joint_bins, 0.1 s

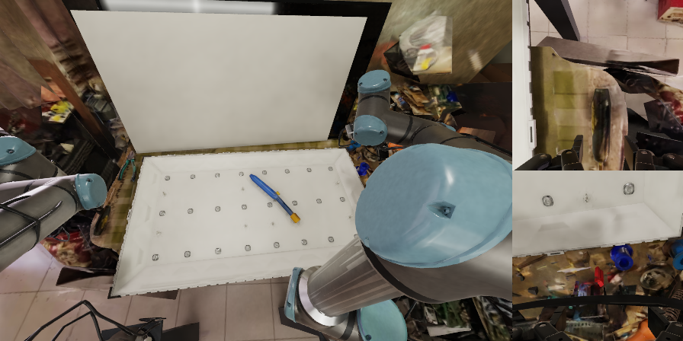R joints 62 -83 109 -127 -120 -290, 481 -558 203, -9 -52 -85, 99 -17 0, 88. L joints 93 -88 126 -128 -90 7, 415 457 80, 0 0 -100, 8 100 0, 48. Camera 69 2 751, 55 -14 -82, -15 -99 7

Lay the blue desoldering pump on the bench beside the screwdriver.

128 128 128 128 128 128 255 122 131 124 129 128 136 139
